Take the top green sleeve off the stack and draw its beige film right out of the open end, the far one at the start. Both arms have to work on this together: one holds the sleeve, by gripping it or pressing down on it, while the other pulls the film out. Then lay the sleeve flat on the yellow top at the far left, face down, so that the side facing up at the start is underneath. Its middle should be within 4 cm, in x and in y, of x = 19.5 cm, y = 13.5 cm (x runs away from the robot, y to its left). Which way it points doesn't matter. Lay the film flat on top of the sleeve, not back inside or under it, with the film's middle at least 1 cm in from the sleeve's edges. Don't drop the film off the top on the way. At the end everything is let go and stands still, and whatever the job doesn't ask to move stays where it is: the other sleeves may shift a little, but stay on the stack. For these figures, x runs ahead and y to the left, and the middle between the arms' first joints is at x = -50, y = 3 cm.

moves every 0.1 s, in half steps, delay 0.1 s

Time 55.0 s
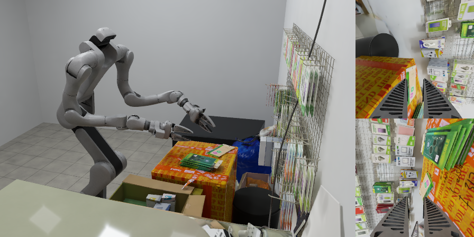C520 R519690691597524499476597501038e352655705 L554695732564543437532410470038e417660801

done
